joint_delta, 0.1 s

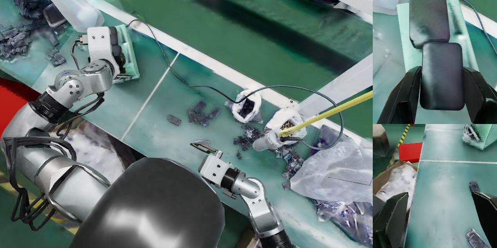R joints -27 -44 44 -23 23 9 43, 154 36 101, -7 94 -34, 100 7 0, 62. L joints -3 72 13 -14 -110 32 59, 273 348 112, 56 39 -73, 58 -81 1, 39. Camera 110 13 728, 18 11 -98, 54 -84 0

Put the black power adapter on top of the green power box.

R500500500500500500500501 L488501495498520502500461
